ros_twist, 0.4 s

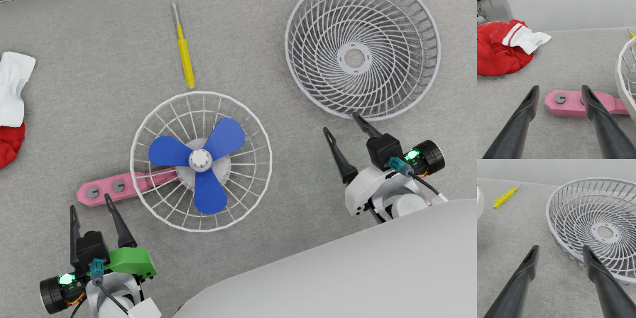R 296 -157 76, 95 15 -27, 16 -99 2, 41. L 296 184 84, 97 4 -25, 2 -100 -8, 41. Camera 159 37 797, 19 -6 -98, -32 -95 0

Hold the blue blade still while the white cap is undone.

right_twist: {linear: {x: 0.006, y: 0.037, z: 0.035}, angular: {x: -0.37, y: 0.01, z: 0.55}}
right_gripper: {position: 0.041}
left_twist: {linear: {x: 0.000, y: 0.000, z: 0.000}, angular: {x: 0.00, y: 0.00, z: 0.00}}
left_gripper: {position: 0.041}
